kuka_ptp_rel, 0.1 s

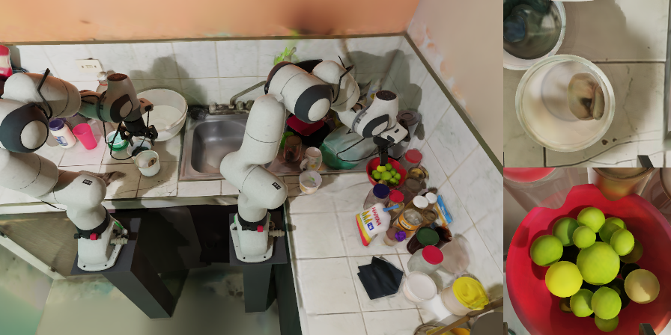R joints -44 15 -23 -125 -4 152 39, 233 -882 171, -3 -27 -96, -98 18 -2, 87. L joints -13 -21 -11 -157 -6 135 -18, 348 163 190, -1 0 -100, 0 -100 0, 88. Camera -599 -267 1189, 62 -3 -78, -5 -100 0

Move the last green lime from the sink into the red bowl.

R: PTP_REL {A1 -0.16, A2 -0.18, A3 0.16, A4 -0.10, A5 0.26, A6 -0.17, A7 -0.53}
R: GRIP(87.8)
L: GRIP(87.5)
